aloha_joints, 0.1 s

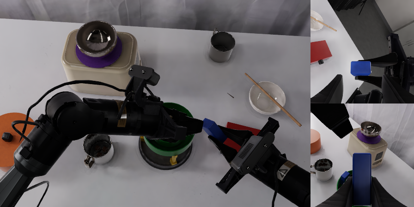R joints 11 55 -60 43 45 -55, 235 -104 374, 61 69 -39, 78 -60 16, 19. L joints -39 83 -97 -41 61 -6, 241 -38 424, 21 -85 -49, -53 -52 67, 44. Camera 5 6 981, 43 3 -90, 7 -100 0
[-0.683, 1.444, -1.698, -0.711, 1.061, -0.106, 0.45, 0.183, 0.954, -1.049, 0.748, 0.790, -0.961, 0.19]

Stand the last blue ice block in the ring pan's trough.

[-0.709, 1.468, -1.687, -0.711, 1.021, -0.095, 0.45, 0.183, 0.954, -1.049, 0.748, 0.790, -0.961, 0.00]
